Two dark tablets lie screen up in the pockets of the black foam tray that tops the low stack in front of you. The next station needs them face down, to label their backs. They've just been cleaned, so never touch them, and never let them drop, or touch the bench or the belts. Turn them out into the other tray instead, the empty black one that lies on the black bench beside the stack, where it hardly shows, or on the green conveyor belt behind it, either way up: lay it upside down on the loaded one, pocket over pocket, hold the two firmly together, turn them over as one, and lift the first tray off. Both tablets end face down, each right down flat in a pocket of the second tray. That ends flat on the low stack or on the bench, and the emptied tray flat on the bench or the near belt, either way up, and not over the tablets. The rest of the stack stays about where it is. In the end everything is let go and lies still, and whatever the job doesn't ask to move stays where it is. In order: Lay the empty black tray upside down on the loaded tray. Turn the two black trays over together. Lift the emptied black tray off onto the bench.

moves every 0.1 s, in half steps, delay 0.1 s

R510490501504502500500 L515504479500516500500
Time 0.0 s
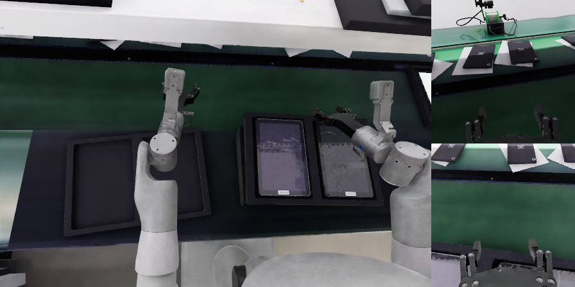C569 R599647335483557580598504518071e630638210 L489650354509529595600500491071e482642212

R518480503506504500500 L530508459500534502500
R522478501506504498500 L527512449500538504500
R522476501508504498500e522490493 L527512449500536504500
R524476501508504500500e526488491 L529512449500536504500
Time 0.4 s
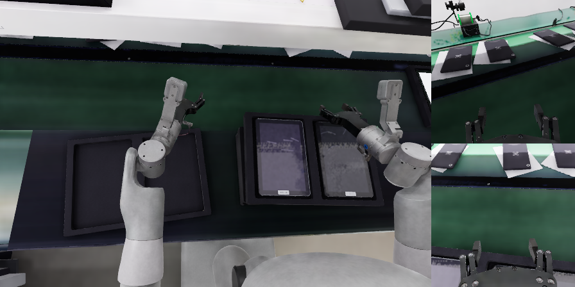C569 R602643336485553583599503516071e630638209 L496651346531529591595501468071e474640208

R526478501506504498500 L529512449500538504500
R526476501506504498500 L529512449498538504500
R524476501508504500500 L529516449498538504500
R522476501508504500500 L531514450500538502500
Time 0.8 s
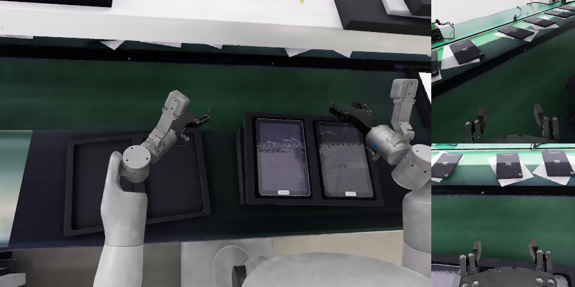C569 R607639336487550586599502513071e633637208 L502653337551530580584502446071e465636205

R522478501506502498500e522488493 L531514450498538502500
R522476501508502498500e526486493 L531512452500538504500
R526476501508504498500 L528510453500538504500
R522478501506504500500 L530512454500538502500
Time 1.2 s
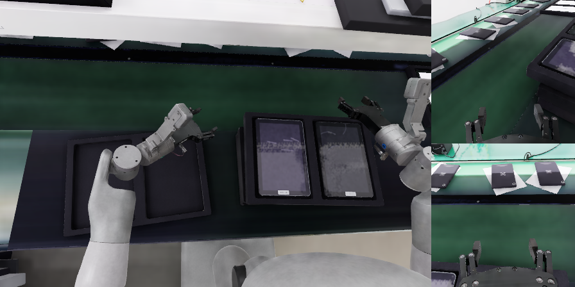C569 R612633337489544589599501511071e637635206 L510655325574531560562503422071e457632207

R522476501508504500500 L530510454500538502500
R522476501508504498500 L530510454500538502500
R524478501506504498500e516490493 L530508454500538502500
R522476501506504500500e518490495 L528508455500536502500
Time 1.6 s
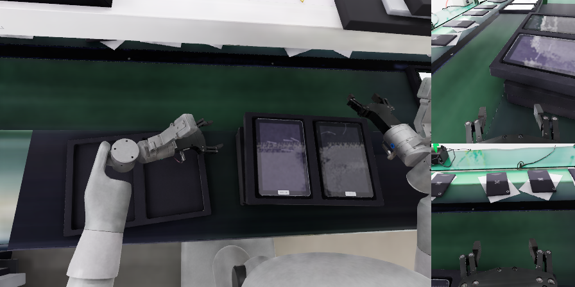C569 R616629337492540591600501508071e637634205 L516657315586532539540504409071e453630211

R520480501506504498500 L526506461500532502500e472476537
R514486501 L517506475500522502500e470474531
R512488501504502498500 L511508479500518504500
R510488501 L513504479500518502500
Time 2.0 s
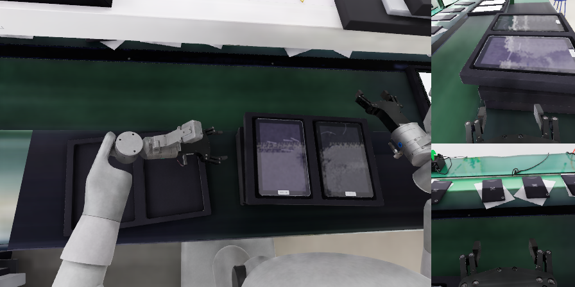C569 R620625338494536593600501506071e640633204 L522659306593533518517504402071e448626218

R510490501504502500500 L513504483502516500500e483480523
R508492500 L511504487502512500500e477476523
R506494500 L505506488500510504500
R504496500 L504502492500506502500
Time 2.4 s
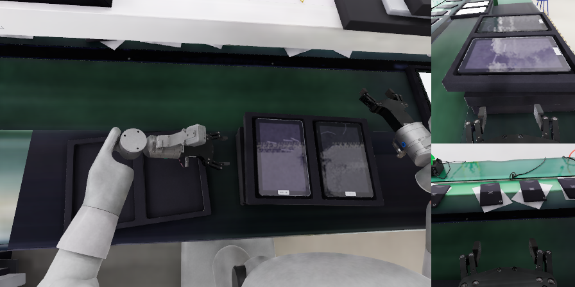C569 R622623338495534594600500505071e640633203 L525659303594533508507505400071e446623222

R502494500 L504502492500506500500
R504492500502500500500 L507504488500510500500e483478521
R504492500 L509502490500510502500e481474525
R502496500 L498504496500506504500
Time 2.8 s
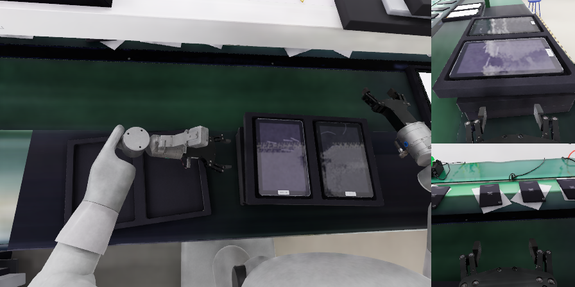C569 R622622338495534594600501505071e640632204 L526660300594533502501504400071e445621225

hold
hold
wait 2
L526512501
L550522503
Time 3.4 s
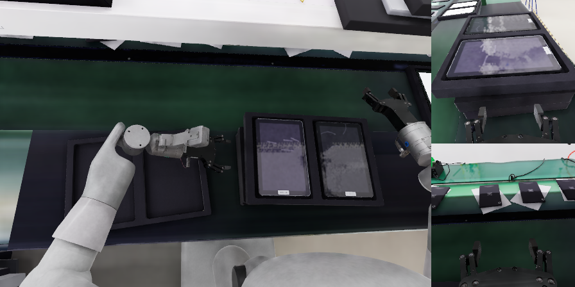C569 R623622338495533594600501505071e640632203 L527660300594534501499504400071e444620227

L556520501
L548516502e509504516
L534508502e499494516
L520504499
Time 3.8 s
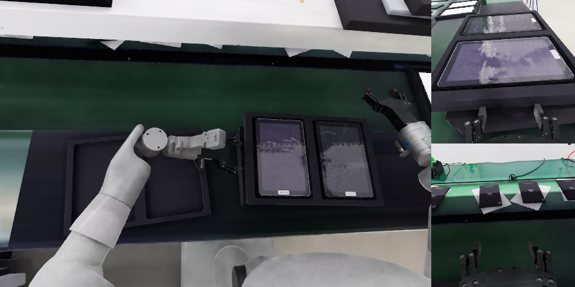C569 R622622338495533594600501505071e640632203 L537664301594534501500504400071e447622229

L514500501
L514496499
L514494499
L514496501
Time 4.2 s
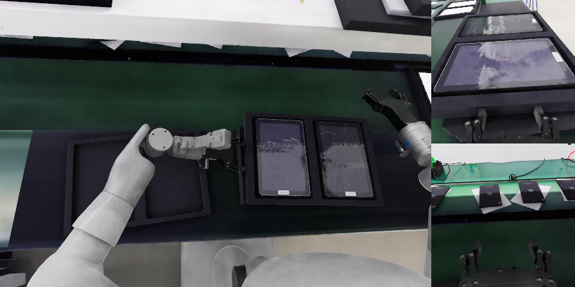C569 R622622338495533594600501505071e640632203 L539664301594534501500504400071e447622230

L518496499e496494508
L522494499e495492510
L520494497
L520492497
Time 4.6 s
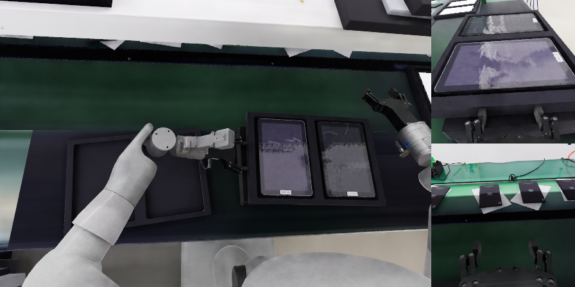C569 R622622338495533594600501505071e640632203 L541664301594535501500504400071e447621232

L520492497
L522490497
L522490497
L522490497
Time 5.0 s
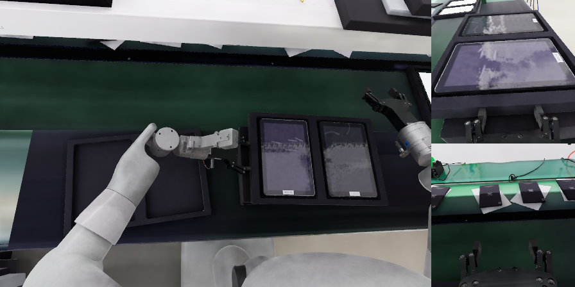C569 R622622338495533594600501505071e640632203 L543664301594535501500504400071e447621232

L522490497
L522490497
L522490497
L522490497
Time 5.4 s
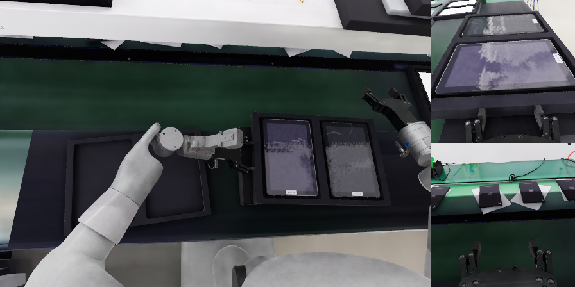C569 R622622338495533594600501505071e640632203 L546663301594535501500504400071e448622233

L522490497
L522492497
L522492495
L522492495
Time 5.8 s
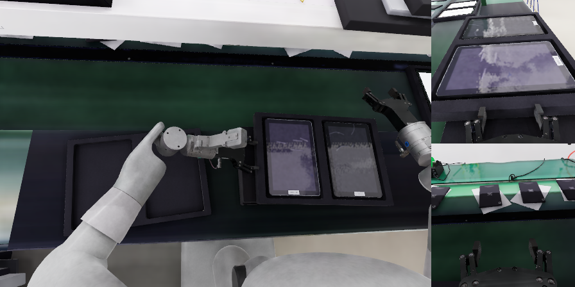C569 R622622338495533594600501505071e640632203 L548662301594535501500504400071e449622233

L522494495
L520494495
L510494495
L500496496
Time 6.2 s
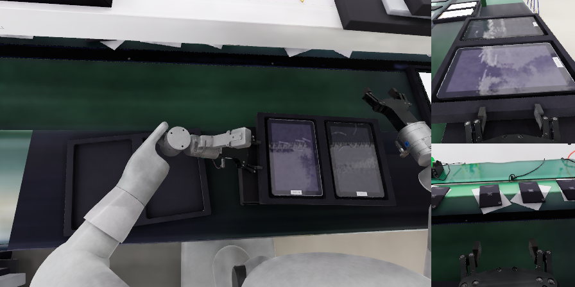C569 R622622338495533594600501505071e640632203 L550661301594535501500504400071e449623233

L474492495500498500500
L448490497498494500500
L432492498496484502500
L430492498496478504500
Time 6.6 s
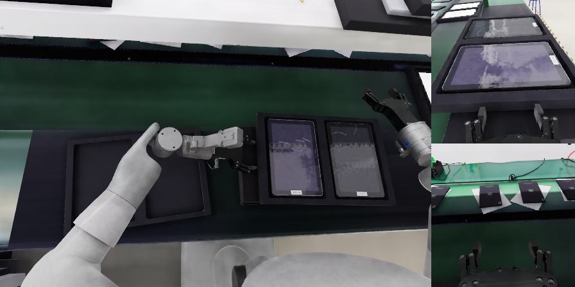C569 R622622338495533594600501505071e640632203 L544659301594534504504503400071e445620230

L442494495496482506500
L442496495494482506500
L434496495494478504500
L426500492494476506500
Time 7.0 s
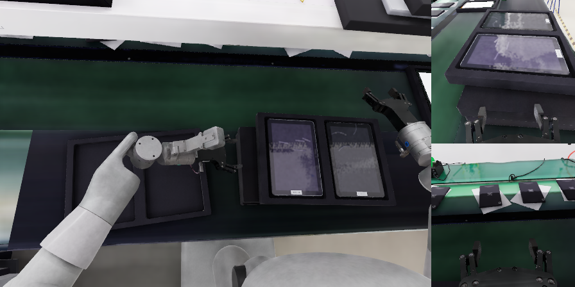C569 R622622338495533594600501505071e640632203 L531658301591537517518500402071e437613221

L428502490494478506500
L429504488494478504500
L429504488494478504500
L452506490496488504500
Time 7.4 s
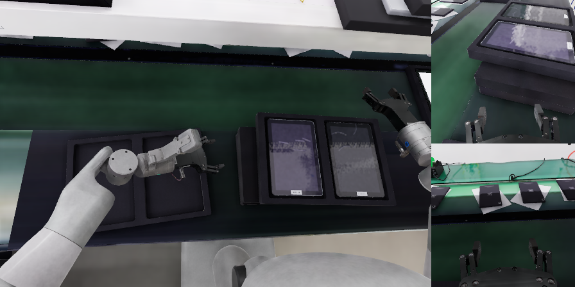C569 R622622338495533594600501505071e640632203 L516657300586540531535497406071e430603212

L453504488496488504500
L438500489496482504500
L427504484494482506500
L453506486496488504500
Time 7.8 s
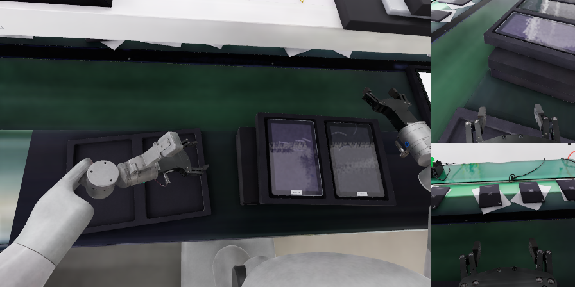C569 R622622338495533594600501505071e640632203 L504657298581543540546495411071e426592208

L453506486496488504500
L441502485496484504500
L427506482494482506500
L453506484494488504500
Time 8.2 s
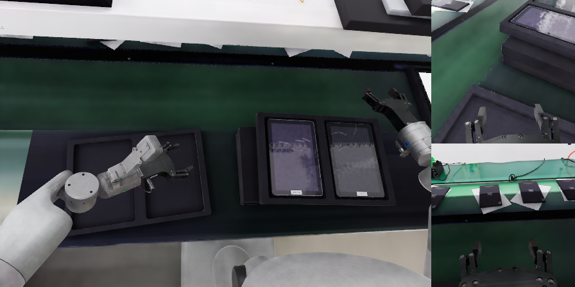C569 R622622338495533594600501505071e640632203 L492657297575545548556494417071e423578207

L453508482494488504500
L441504481496484504500
L429508478494484506500
L453508482494490504500
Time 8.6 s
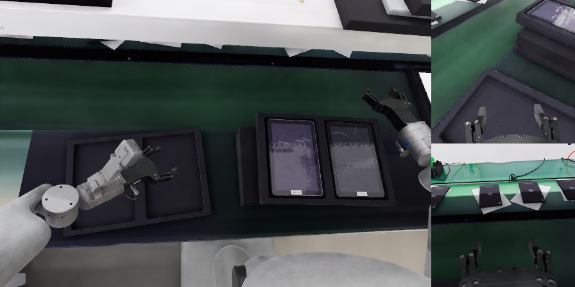C569 R622622338495533594600501505071e640632203 L480657294569548554565493424071e423565211

L451506485494488504500
L439504485494482504500
L427506480494480506500
L451504485496488504500
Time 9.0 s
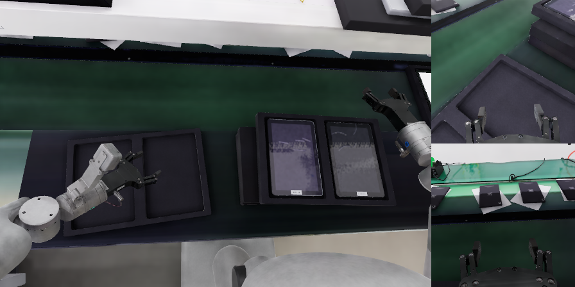C569 R622622338495533594600501505071e640632203 L469658291561552560573492432071e424556213

L449502487496486504500
L437500487496480504500
L427504484494478506500
L452502490496486504500
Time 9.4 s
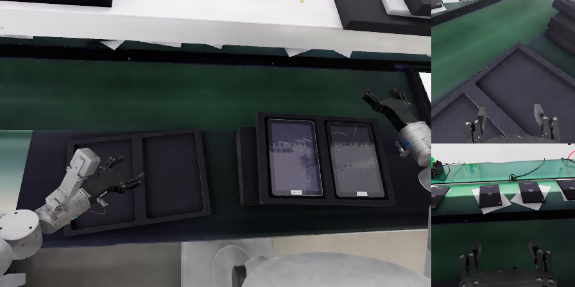C569 R622622338495533594600501505071e640632203 L456658289552555565581491442071e425550215

L452502490496486504500
L436502489496478506500
L433502487494476506500
L433506487494474506500
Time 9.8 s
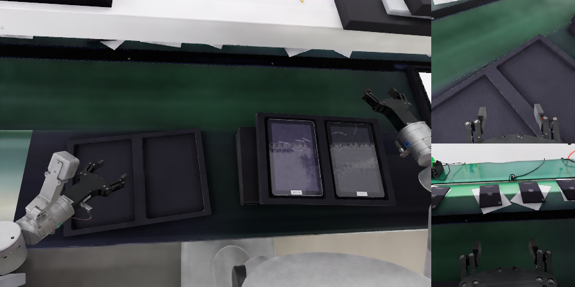C569 R622622338495533594600501505071e640632203 L445659286541559570589492455071e426547215

L431510486492472506500
L444508489494478504500
L446512489494478506500e499500484
L436520489494470506500e497506482
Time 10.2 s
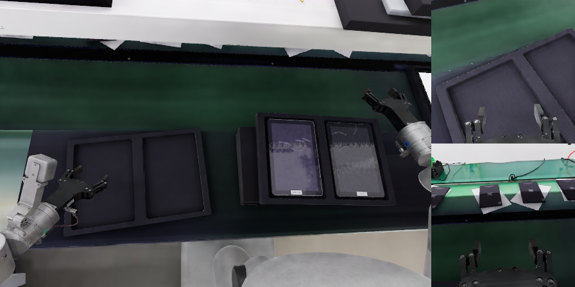C569 R622622338495533594600501505071e640632203 L432660284526564573596494472071e427544215

L452516494496476504500
L456522492494478504500
L450524493494474504500
L458522492494478504500
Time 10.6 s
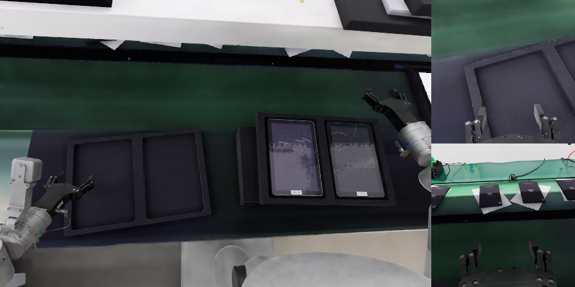C569 R622622338495533594600501505071e640632203 L420664282509567574600496491071e427546213

L466520492496482504500
L472518495496484502500
L478518495496488502500
L482514497498490502500
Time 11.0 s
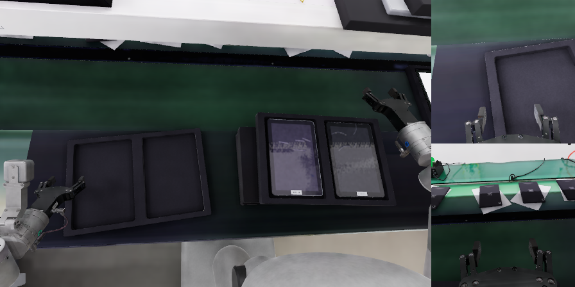C569 R622622338495533594600501505071e640632203 L413668281498570572600498504071e426547212

L484512495498490500500e497510488
L488510495498494500500e497508488
L490506501498494502500
L488508499498492502500
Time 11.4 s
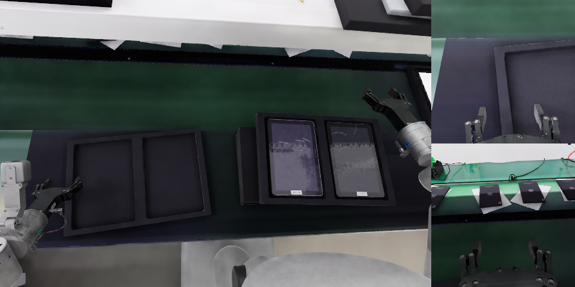C569 R622622338495533594600501505071e640632203 L410670280493571570599499510071e425549211

L492508500498492500500
L494506500
hold
hold
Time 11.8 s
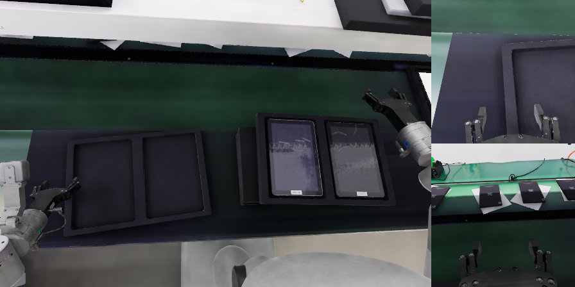C569 R622622338495533594600501505071e640632203 L408671280490572569599500514071e425550211

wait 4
L502510500500500500488
L502520500500500500488
L504526498500500500481
L504526498500500502487
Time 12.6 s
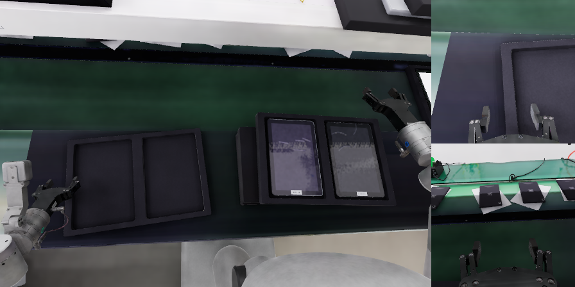C569 R622622338495533594600501505071e640632203 L408673281490571569599500514061e425552211

L502526498500500502486
L502524498500500500491
L500522498500500500492
L500522498
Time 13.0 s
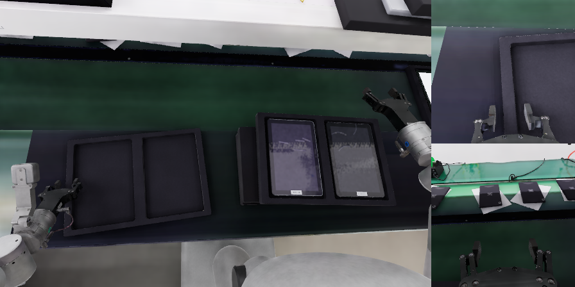C569 R622622338495533594600501505071e640632203 L409678281490571570599500514041e423557210

L500518498
L500512498
L500506498498500500461
L500502496498500500461
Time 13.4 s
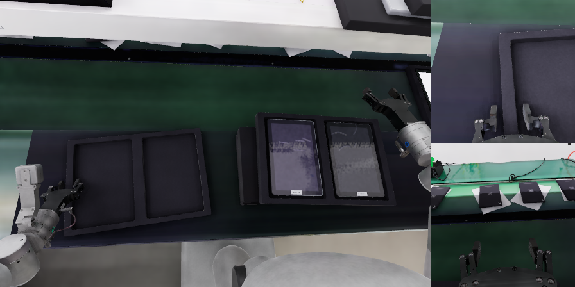C569 R622622338495533594600501505071e640632203 L409681281490571570599500515039e423560210

L500500498500500500474
L500500498500500500481
L500500498500500500481
L500502498500500500481
L498454506
L493408512
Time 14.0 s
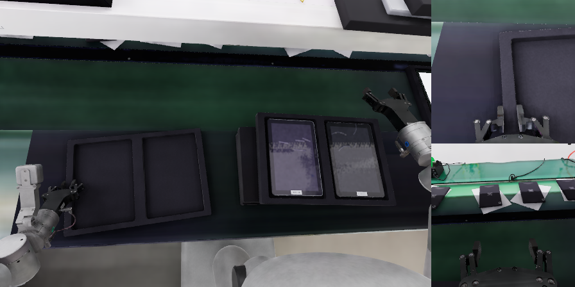C569 R622622338495533594600501505071e640632203 L409680280490571569599500515019e424558210

L492388536504502502490
L500394548506502502490
L506400568512502501490
L510408581514504501490
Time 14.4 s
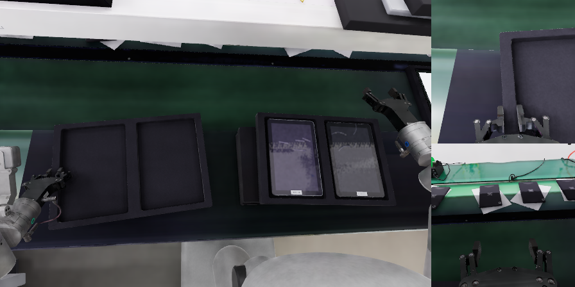C569 R622622338495533594600501505071e640632203 L408660287489570571599500515019e428543211

L520432577514504501490e503494474
L526450569514504503490e495512472
L531460566514502501490
L520474541508502500490
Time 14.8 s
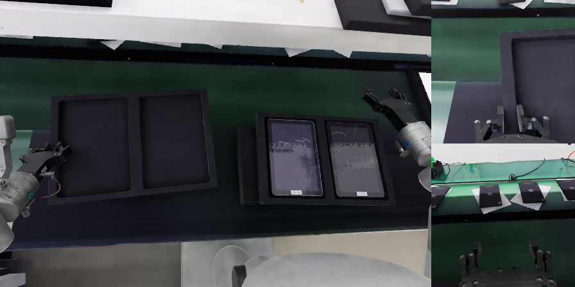C569 R622622338495533594600501505071e640632203 L411649300490564576599500513019e429541207

L530482536506502500490
L546484544508502500490
L557480555510504499490e487536489
L538486536508502498490e491530488
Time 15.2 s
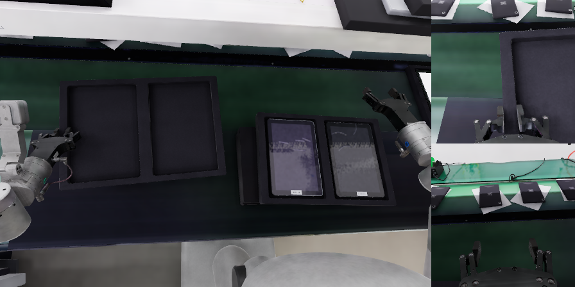C569 R622622338495533594600501505071e640632203 L418645309490560580599501512019e428544207

L542482534508502498490
L552488537508502500490
L568484546510502501490
L546490530506502498490
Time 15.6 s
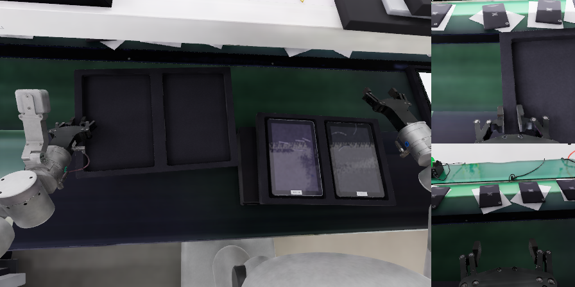C569 R622622338495533594600501505071e640632203 L427642316491556583599501511019e425550206

L549490527506504498490
L556490531506502500490
L570490536508502498490
L549490527506502498490
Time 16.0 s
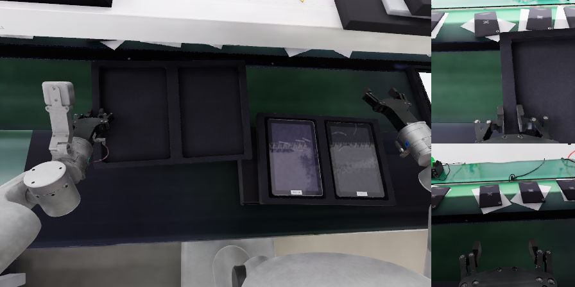C569 R622622338495533594600501505071e640632203 L437641322491553585600501510019e424557207

L551492525506502498490
L559488529506502500490
L574488532508502498490
L549486525506500498490
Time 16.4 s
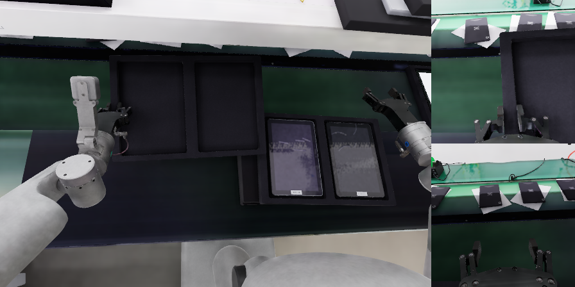C569 R622622338495533594600501505071e640632203 L448640327492550586600501509019e422568208

L553490521506502496490
L561486525508502500490
L575488528508502498490
L551488523506502498490
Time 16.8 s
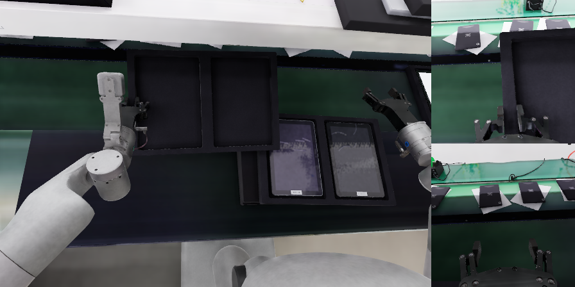C569 R622622338495533594600501505071e640632203 L460639331492547588600501508019e423581211

L553488519506502498490
L561488519
L579488520506502496490
L553486517506502498490
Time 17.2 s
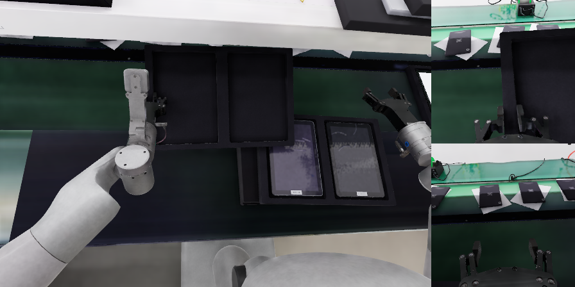C569 R622622338495533594600501505071e640632203 L471638335493544589600501508019e426594215

L553490513506502498490
L561486513506500500490
L579488514506502498490
L554486511506502498490
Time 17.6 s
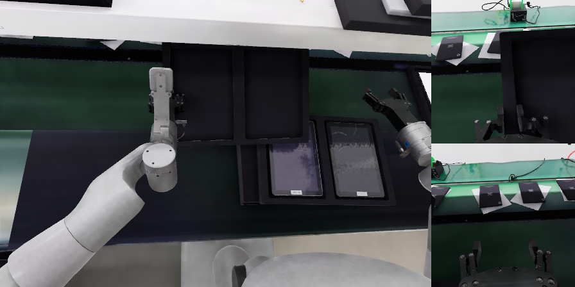C569 R622622338495533594600501505071e640632203 L483637337493541591600501507019e431604221

L552490507504502498490
L562486507506502500490
L580486508506502498490
L552490507e539542520
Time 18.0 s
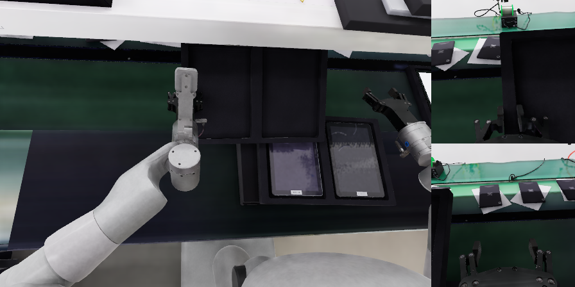C569 R622622338495533594600501505071e640632203 L493636338494539592600500506019e437612225

L552490505504502500490e541540516
L560490503
L576490500504502498490
L552488503
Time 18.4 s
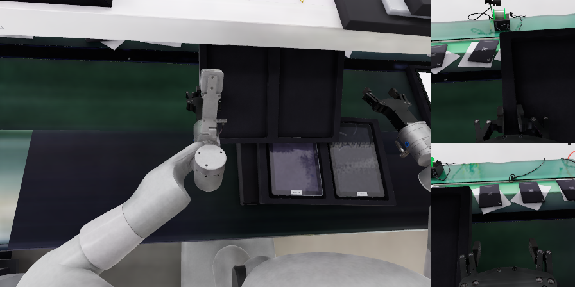C569 R622622338495533594600501505071e640632203 L507634339495536593600501506019e447621231

L544492500
L542490502504500500490e546534506
L546490500e550536501
L536498498
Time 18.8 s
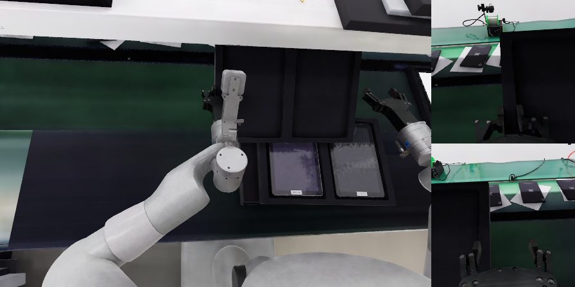C569 R622622338495533594600501505071e640632203 L516632339496534594600501504019e454626234

L526496499
L520494501
L516494501504500500490e528520491
L514494501e531522486
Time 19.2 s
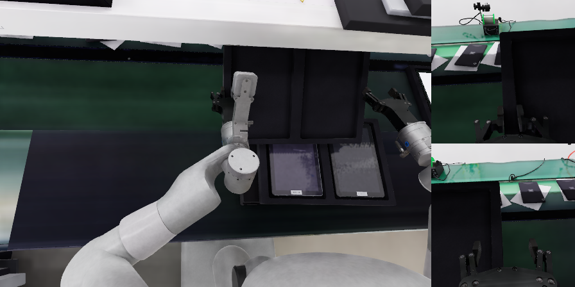C569 R622622338495533594600501505071e640632203 L521632339496533594600500504019e460630235

L516502497
L514496501
L514496501
L510494501e525516487
